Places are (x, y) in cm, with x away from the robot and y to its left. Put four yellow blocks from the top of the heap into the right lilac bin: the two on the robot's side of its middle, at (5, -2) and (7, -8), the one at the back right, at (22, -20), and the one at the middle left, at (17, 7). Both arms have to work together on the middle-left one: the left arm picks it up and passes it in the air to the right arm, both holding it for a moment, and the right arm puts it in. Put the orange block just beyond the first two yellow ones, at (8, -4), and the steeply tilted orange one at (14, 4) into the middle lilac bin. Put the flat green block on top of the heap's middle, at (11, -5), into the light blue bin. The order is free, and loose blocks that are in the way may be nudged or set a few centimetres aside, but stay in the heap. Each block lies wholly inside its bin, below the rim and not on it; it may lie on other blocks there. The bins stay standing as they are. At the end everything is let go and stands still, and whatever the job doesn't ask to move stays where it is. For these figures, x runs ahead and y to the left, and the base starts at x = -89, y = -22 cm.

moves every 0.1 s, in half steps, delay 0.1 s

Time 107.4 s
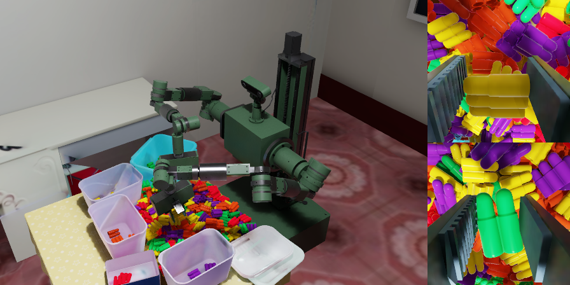C535 R466797596501600497597500526030e437737675 L467798553511598518416519449042e541728529 E500515

R491488523500492500490 L483492522507498512490
R492488519500492500490 L485494519505498511490
R494488520500490500490 L485494519505498511490
R491490523500490500490 L484492520505498513490
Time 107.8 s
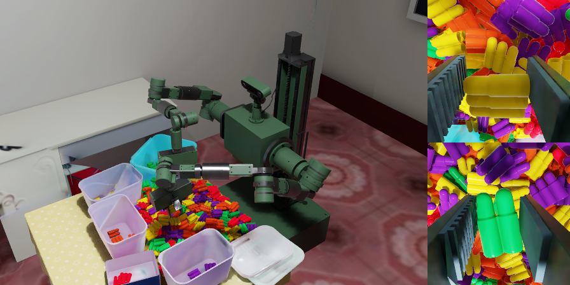C535 R465795601501600497595500532030e434736679 L463796557502597522415514448042e544728527 E500515

R491490523500490500490 L484492520505498513490
R491488523500490500490 L482492519507496512490
R491488520500492500490 L485492519505498511490
R491490520500492500490 L485492519505498511490
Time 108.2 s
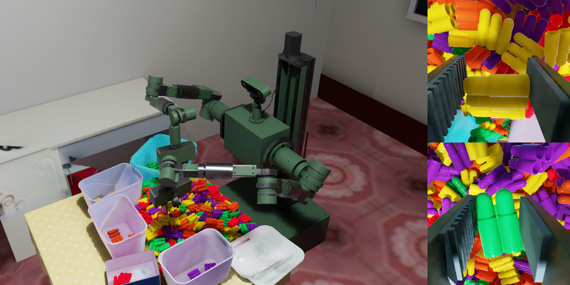C535 R463793606501600497592500539030e431735683 L459795562493596526415508447042e546727525 E500515

R491490523500490500490 L484492520507498512490
R491490523500488500490 L484492520507498512490
R491490523500488500490 L484492520507498512490
R493492522502490501490 L485492519505498511490
